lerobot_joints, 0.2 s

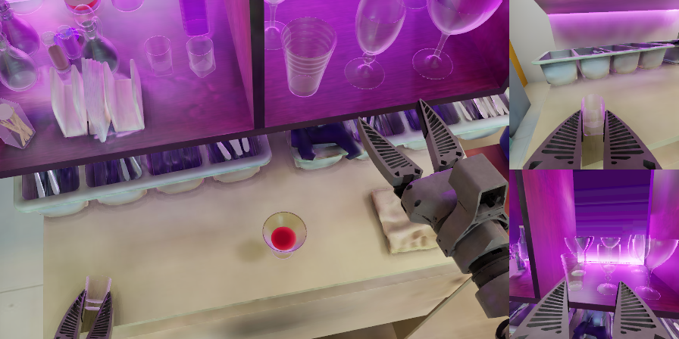R joints -100 0 3 -151 2 -16 10, 461 -200 376, 99 14 -9, 14 -99 0, 86. L joints 86 18 -9 -80 -12 -24 -21, 404 322 22, 91 -21 -36, -26 -96 -7, 37. Camera 66 87 985, 50 -10 -86, -20 -98 0
{"right_j1.pos": -100.4, "right_j2.pos": -0.3, "right_j3.pos": 3.2, "right_j4.pos": -151.3, "right_j5.pos": 1.9, "right_j6.pos": -16.0, "right_j7.pos": 9.6, "right_grip.pos": 72, "left_j1.pos": 85.9, "left_j2.pos": 17.9, "left_j3.pos": -8.6, "left_j4.pos": -80.3, "left_j5.pos": -11.8, "left_j6.pos": -24.2, "left_j7.pos": -20.6, "left_grip.pos": 31}

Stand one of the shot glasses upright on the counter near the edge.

{"right_j1.pos": -100.4, "right_j2.pos": -0.3, "right_j3.pos": 3.2, "right_j4.pos": -151.3, "right_j5.pos": 1.9, "right_j6.pos": -16.0, "right_j7.pos": 9.6, "right_grip.pos": 73, "left_j1.pos": 85.9, "left_j2.pos": 17.9, "left_j3.pos": -8.6, "left_j4.pos": -80.2, "left_j5.pos": -11.8, "left_j6.pos": -24.2, "left_j7.pos": -20.6, "left_grip.pos": 21}
